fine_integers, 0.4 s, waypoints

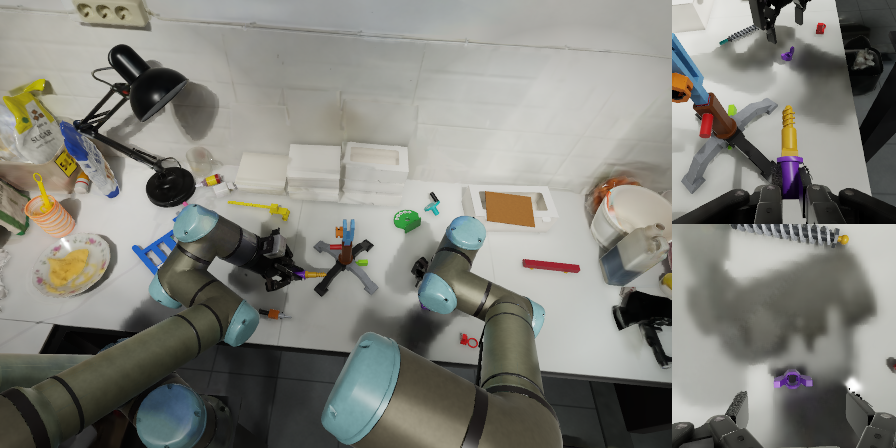R 348 -281 80, 0 1 -100, -72 -70 -1, 80. L 334 69 186, 10 -58 -81, -99 -2 -11, 15. Camera -96 -38 1053, 56 2 -83, 6 -100 2
34838,-28077,8024,-28835,12191,61,7989,33389,6857,18635,18949,-19180,7184,1507

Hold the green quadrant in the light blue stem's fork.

35492,-28105,8960,-28954,11729,-137,7911,33388,6854,18639,18941,-19176,7187,0
